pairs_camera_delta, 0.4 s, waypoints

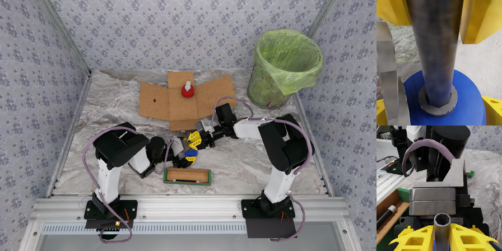R 12 71 832, -93 37 5, -30 -82 49, 13. L 10 113 903, 90 -11 42, 33 82 -48, 70. Camera 853, -1 -50 -87

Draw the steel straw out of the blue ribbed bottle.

R: position x=+3 y=-13 z=-23 rotation rx=-0.3 ry=-0.4 rz=+0.0 grip=-10 | L: position x=-7 y=+18 z=+23 rotation rx=-1.6 ry=-3.3 rz=+1.2 grip=-11
